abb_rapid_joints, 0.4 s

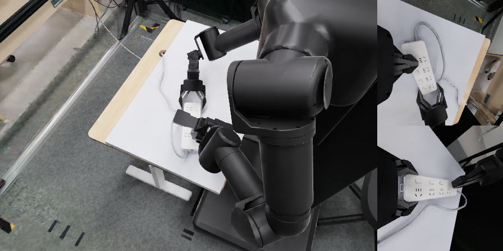R joints -16 -19 36 -52 24 -28 65, 277 -71 17, -26 66 -70, 93 37 0, 71. L joints 23 27 -36 -113 58 24 41, 210 55 62, 44 -25 -86, 6 -95 31, 0. Camera 20 525 976, 21 -46 -86, -91 -41 -1
T_ROB_R: MoveAbsJ [-15.7,-19.4,35.9,-52.5,23.9,-28.0,65.2], vmax, fine, tool0;
T_ROB_R: g_MoveTo 70.6;
T_ROB_L: MoveAbsJ [22.7,27.3,-36.2,-113.2,58.0,24.1,41.0], vmax, fine, tool0;
T_ROB_L: g_MoveTo 0.0;

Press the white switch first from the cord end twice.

T_ROB_R: g_MoveTo 57.5;
T_ROB_L: MoveAbsJ [22.5,27.1,-36.1,-113.1,57.9,24.2,40.8], vmax, fine, tool0;
